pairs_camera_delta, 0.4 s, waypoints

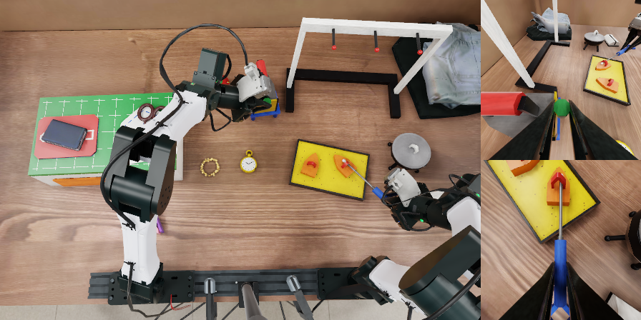R 374 100 869, -33 -9 94, 75 -63 20, 16. L 65 -147 878, 86 3 51, 16 94 -32, 20. Camera 903, 0 -32 -95

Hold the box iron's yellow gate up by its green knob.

R: position x=+6 y=+11 z=-2 rotation rx=+0.0 ry=-0.4 rz=-0.9 grip=-16 | L: position x=+0 y=+0 z=+0 rotation rx=+0.1 ry=+0.0 rz=+0.0 grip=-20
